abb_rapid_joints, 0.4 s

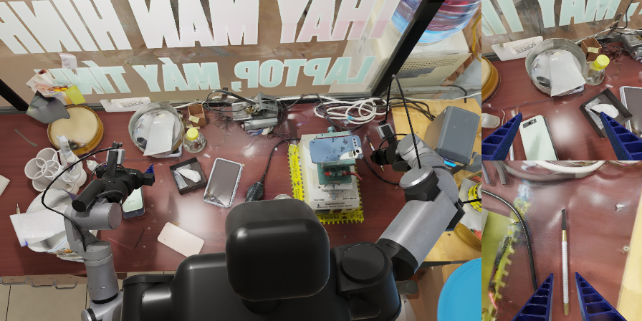R joints 110 -156 -59 -46 10 -25 32, 456 -507 31, 42 5 -90, 21 -98 5, 30. L joints -2 29 23 -125 47 75 101, 431 329 222, 76 -19 -62, -24 -97 0, 103. Camera -6 25 1287, 36 -2 -93, -9 -100 -1
T_ROB_R: MoveAbsJ [110.5,-156.0,-59.5,-45.7,9.7,-25.4,31.9], vmax, fine, tool0;
T_ROB_R: g_MoveTo 29.7;
T_ROB_L: MoveAbsJ [-2.1,29.3,23.4,-124.8,46.7,74.8,101.3], vmax, fine, tool0;
T_ROB_L: g_MoveTo 103.4;

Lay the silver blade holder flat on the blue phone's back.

T_ROB_R: MoveAbsJ [111.9,-157.6,-60.1,-42.7,9.1,-26.2,31.8], vmax, fine, tool0;
T_ROB_R: g_MoveTo 30.0;
